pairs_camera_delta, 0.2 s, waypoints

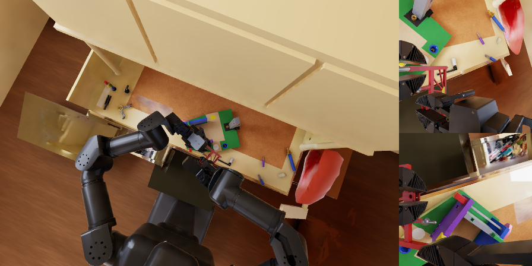R 5 141 978, -18 -24 95, 65 -76 -7, 14. L 33 64 930, 53 43 73, -66 75 3, 16. Camera 1126, 0 -12 -99

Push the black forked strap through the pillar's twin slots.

R: position x=+0 y=+0 z=+0 grip=-14 | L: position x=-4 y=-5 z=-9 rotation rx=+0.1 ry=+0.2 rz=+0.0 grip=+1
